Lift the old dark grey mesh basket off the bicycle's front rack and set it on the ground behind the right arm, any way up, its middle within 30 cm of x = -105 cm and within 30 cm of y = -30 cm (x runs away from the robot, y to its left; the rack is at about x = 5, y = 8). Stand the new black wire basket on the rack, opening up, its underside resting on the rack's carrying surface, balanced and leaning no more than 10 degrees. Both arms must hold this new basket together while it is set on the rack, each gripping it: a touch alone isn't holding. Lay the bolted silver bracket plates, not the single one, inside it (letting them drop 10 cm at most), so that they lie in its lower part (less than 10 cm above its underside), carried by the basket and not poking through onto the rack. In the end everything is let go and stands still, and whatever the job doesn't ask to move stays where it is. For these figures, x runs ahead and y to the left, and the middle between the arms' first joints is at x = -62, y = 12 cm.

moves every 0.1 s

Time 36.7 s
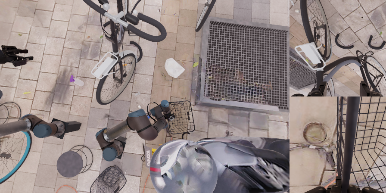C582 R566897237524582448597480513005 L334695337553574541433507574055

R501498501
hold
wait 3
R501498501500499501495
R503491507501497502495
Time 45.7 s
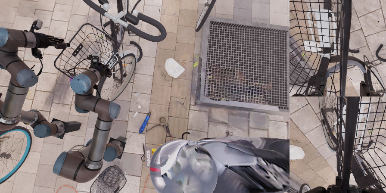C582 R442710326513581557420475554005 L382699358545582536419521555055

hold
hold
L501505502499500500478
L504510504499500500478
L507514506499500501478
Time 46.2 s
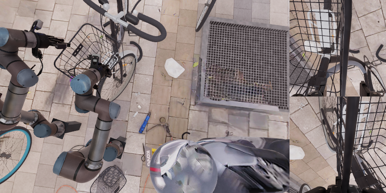C582 R442710326513581557420475554005 L382700358545582536419521555050

L510518508
L511520509499500501490
L512521509
L512521509
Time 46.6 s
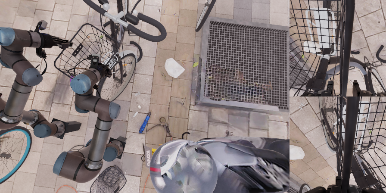C582 R442710326513581557420475554005 L385704360545582535419520555033

L512520509
L509514506500500501466
L505509504500500501466
L503505502500500501466
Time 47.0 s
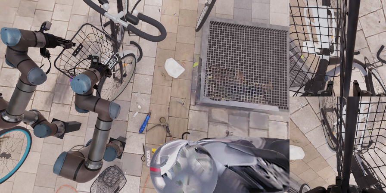C582 R442710326513581557420475554005 L387708362544583535419520555028

L501502501
L501501500500500500477
L501501500500500500491
L502500499500500499495
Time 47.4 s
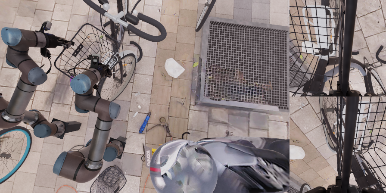C582 R442710326513581557420475554005 L387708362543583535418520555005

L502500499500500499495
R499505500 L503505499500500499495
R500509500 L503509499
R500513500 L503512499
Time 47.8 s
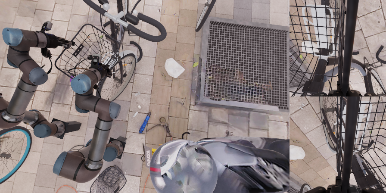C582 R442711326514581557420475554005 L387710363544583535418520554005

R500514500 L503512499
R500514500501501500495 L503512499
R500514500 L503512499500501500495
R500513500 L503511499
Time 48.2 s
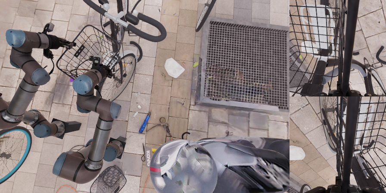C582 R442714327514581557420475555005 L388713363544583535418520554005

R500512500 L503510498
R500511499 L503509498
R500510499 L503508498
R500508499 L503506498
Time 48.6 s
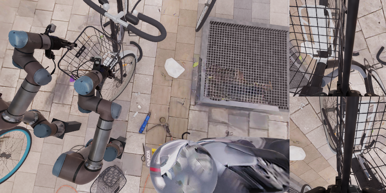C582 R443717327514581557420475555005 L388715363543583535418520555005

R500508499 L503505498
R500507500 L503504498
R499506500 L503504498
R499506500 L502504498
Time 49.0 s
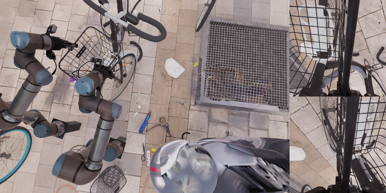C582 R443719326514581557420475555005 L388717363543583535419519555005

R499505500 L502503498501501500495
R499505500 L502503498
R499505499 L502502498
R500505499 L503502498
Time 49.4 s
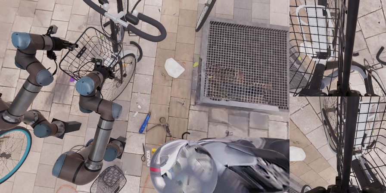C582 R443720327514581557420475555005 L388718363543583535419519555005

R500504499 L503502498
R500504500 L503502498
R499504500 L502502498
R499504500 L502502498
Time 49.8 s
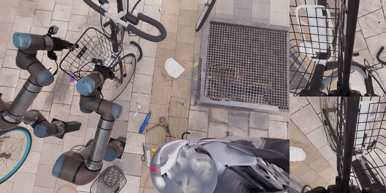C582 R443721326514581557420475555005 L389719363543583536419519555005

R499504500 L502503498
R499504500501500501495 L502503498
R499504500 L502502498
R499503500 L502501498
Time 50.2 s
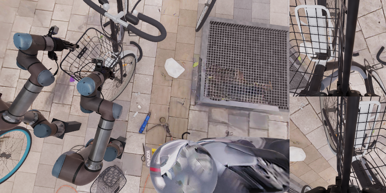C582 R443722326514581558420475555005 L389720363543583536419519555005

R499502500 L502501498
R498502500 L501501498
R498502500 L501501498
R498502499 L501501498
R498502500 L501501498
R498502500 L501501498
R498502500 L501501498
R498502500 L501501498
R498502500 L501501498
R498502500 L501501498
R498502500 L501501498
R498502500 L501501498
R498503500 L501502498
R498504500 L501503498
R498505500 L501504498
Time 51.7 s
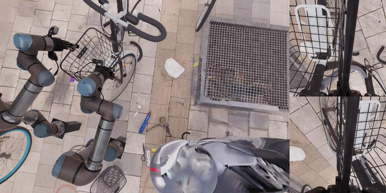C582 R443722327515580558421474555005 L389720363544582536419519555005

R498505499 L501504498
R498505499 L501504498
R498505499 L501504498
R498505499 L501504498
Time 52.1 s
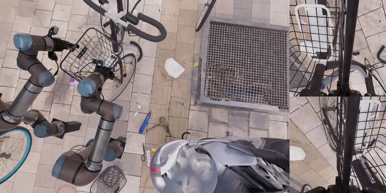C582 R444722326515580559421474555005 L389720363544582536419519555005

R498504500 L501504498
R498504500 L501504498
R498504500 L500504498
R498504500 L500504498
R498504500 L500504498
R498504500 L500504498
R498504500 L501504498
R498504500 L501504498
R498504500 L501504498
R498504500 L500504498
R498502500499500501540 L500502498499501500540
R498500500499500501540 L500500498499501500540
R498500500499500501540 L500500498499501500540
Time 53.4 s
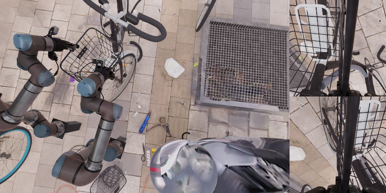C582 R444722326515580558421474555005 L389720363544582536419519556005

R498500500499500501540 L501500498499501500540
R499500499499500500540 L500499500500500500533
R500502500499500500529 L500499501500500500519
R500502500499500500514 L500500501500500500506
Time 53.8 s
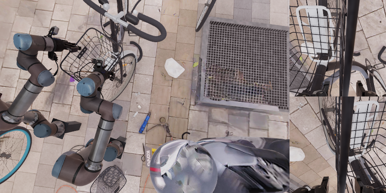C582 R443722326514580558421474555047 L389720363544582535419519556046

R500502500499500500512
R500502500500500500508
hold
hold
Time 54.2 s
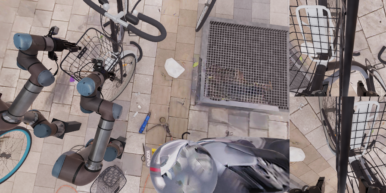C582 R443722327514580558421474555058 L389720363544582535419519556048

hold
hold
hold
hold
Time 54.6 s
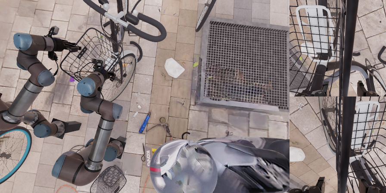C582 R443722327514580558421474555058 L389720363544582535419519556048

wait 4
L494489493
L477462477
L453429453
L430400430
L438415439
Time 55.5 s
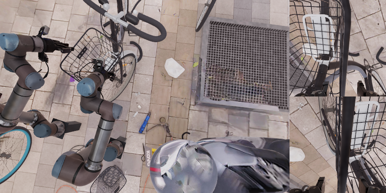C582 R443722326514580558421474555058 L381707354544583535419519556048

L432416433
L441433442
L456452457
L470469471
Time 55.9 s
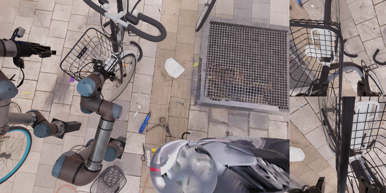C582 R443722326514580558421474555058 L367690341544583535419519556048

L483483483
L491491491
L495495495
L497497497
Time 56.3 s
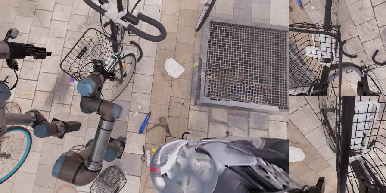C582 R443722326514580558421474555058 L364688338544583535419519556048

L498498498
hold
hold
hold
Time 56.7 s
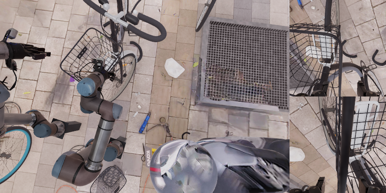C582 R443722326514580558421474555058 L363687337544582535419519556048

hold
R499491495
R497468481
R492440462
R487415443
R483406432
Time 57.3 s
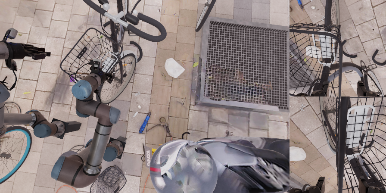C582 R442711319514580558421474555058 L364687337544582535419519556048

R483418436
R487441452
R491464468
R495480482
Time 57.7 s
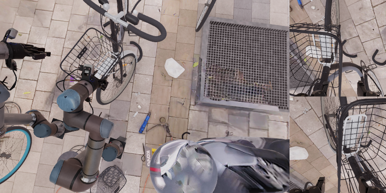C582 R439695307514580558421474555058 L364687337544582535419519556048

R497490491
R498495495
R499497497
R499498499
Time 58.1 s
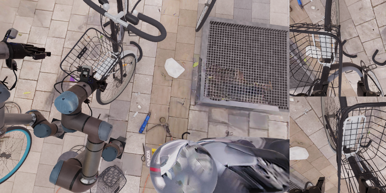C582 R438693305514580558421474555057 L364687338544582535419519556048

hold
hold
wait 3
R516514498499503501500
R552542491497510504500
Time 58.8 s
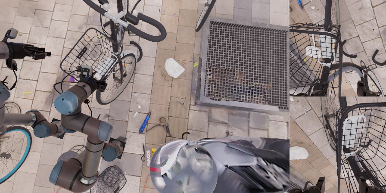C582 R439693305514580558421474556057 L364687338544582535419519556048

R585571480495517507500
R578564480496515507500
R574563477496515507500
R550544483498510505500
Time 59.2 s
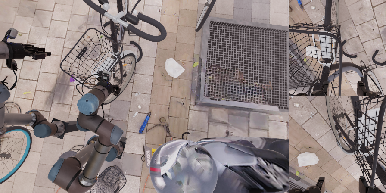C582 R457708301517583553430472566057 L364687338544582535419519556048

R531528488499507503500
R517516493499504502500
R508508496
R504504498
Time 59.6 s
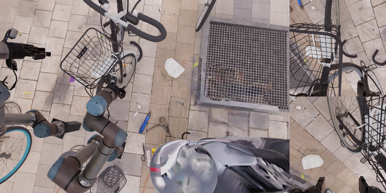C582 R463713299517584552433471569057 L364687338544582535419519556048

R502502499
R501502499
hold
hold
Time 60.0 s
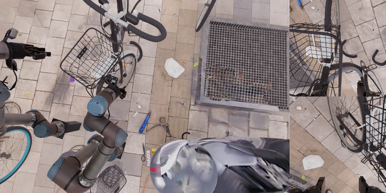C582 R463714299517584551434471569057 L364687338544582535419519556048

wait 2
R502503504
R509514514499501501500
R520531531498502502500
R533556550496503504500
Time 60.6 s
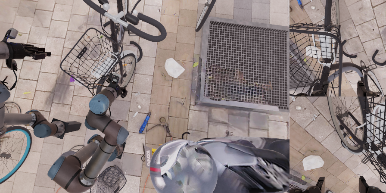C582 R464716300517584551434471570057 L364687338544582535419519556048

R545583568493504505500
R538572558494504504500
R544595567493505505500
R548621574491506506500
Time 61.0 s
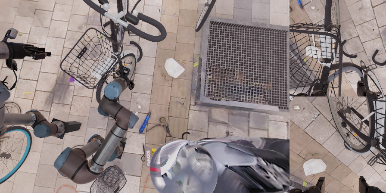C582 R475735317515588546438472574057 L364687338544582535419519556048

R539603560493505505500
R543633567491506506500
R531602548493504505500
R533636554491505506500
